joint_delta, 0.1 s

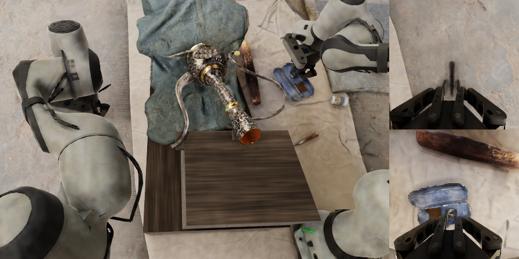R joints 123 -50 -122 -117 -60 131 -71, 568 -484 27, 0 0 -100, 95 30 0, 19. L joints 75 -70 -104 -129 -75 101 -149, 378 245 19, -24 6 -97, 23 97 0, 30. Camera -1 -2 885, 37 -10 -92, -4 -100 9

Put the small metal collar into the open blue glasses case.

R496503501496501501499533 L500500500500500500500499
